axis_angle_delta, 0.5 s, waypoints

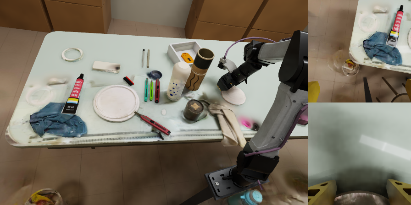R 389 -475 13, 30 10 -95, 34 -94 1, 56. L 276 346 323, 50 2 -86, 1 -100 -1, 94. Camera -54 94 609, 54 -28 -79, -29 -95 13

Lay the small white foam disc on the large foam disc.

right position: -6.1 -1.8 -0.6; rotation: 0.63 0.77 -0.12 1.8; gripper: 5.6
left position: 0.0 0.0 0.0
